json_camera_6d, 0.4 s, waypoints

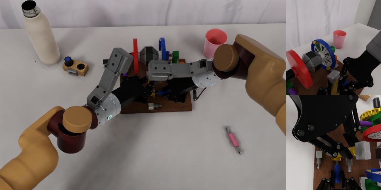R 64 -8 865, -51 26 82, -5 -96 27, 11. L 16 -36 814, 63 -39 67, 74 56 -37, 13. Camera 774, 0 -51 -86
{"right": {"position": [0.064, -0.008, 0.865], "rotation": [-0.858, -0.100, -0.504, -0.048, -0.961, 0.273], "gripper": 0.011}, "left": {"position": [0.016, -0.036, 0.814], "rotation": [0.231, -0.733, -0.640, 0.745, 0.557, -0.368], "gripper": 0.013}}

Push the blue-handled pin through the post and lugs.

{"right": {"position": [0.056, -0.008, 0.865], "rotation": [-0.857, -0.100, -0.505, -0.048, -0.961, 0.273], "gripper": 0.000}, "left": {"position": [0.016, -0.036, 0.814], "rotation": [0.230, -0.733, -0.641, 0.745, 0.556, -0.368], "gripper": 0.000}}
